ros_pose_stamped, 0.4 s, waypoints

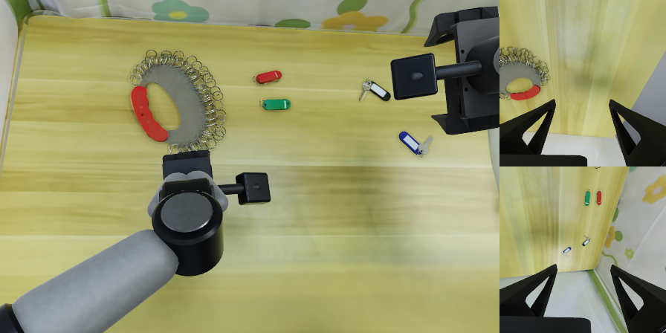R 414 -139 322, 31 1 -95, 95 8 31, 90. L 305 190 141, 0 0 -100, -100 -3 0, 89. Camera 211 176 767, 23 -13 -96, -10 -99 11
right_pose: {position: {x: 0.4137, y: -0.1386, z: 0.3223}, orientation: {x: 0.669, y: 0.727, z: 0.108, w: 0.111}}
right_gripper: {position: 0.0896}
left_pose: {position: {x: 0.3050, y: 0.1899, z: 0.1413}, orientation: {x: 0.716, y: -0.698, z: 0.000, w: 0.001}}
left_gripper: {position: 0.0889}

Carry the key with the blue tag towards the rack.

right_pose: {position: {x: 0.4558, y: -0.1609, z: 0.2462}, orientation: {x: 0.617, y: 0.775, z: 0.090, w: 0.103}}
right_gripper: {position: 0.0894}
left_pose: {position: {x: 0.3064, y: 0.1914, z: 0.1422}, orientation: {x: 0.716, y: -0.698, z: 0.000, w: 0.001}}
